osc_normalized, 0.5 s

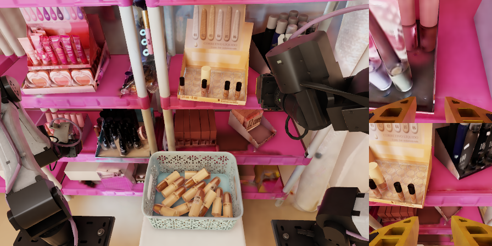R 236 -178 449, 92 -1 -40, 0 -100 4, 30. L 396 484 40, 79 0 -61, 2 -100 3, 26. Camera -168 -4 740, 70 4 -71, 3 -100 -3

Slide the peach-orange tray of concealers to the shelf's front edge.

[-0.070, 0.317, -0.116, -0.024, -0.119, -0.072, 0.36, -0.311, 0.043, 0.087, -0.006, 0.125, 0.030, 0.46]
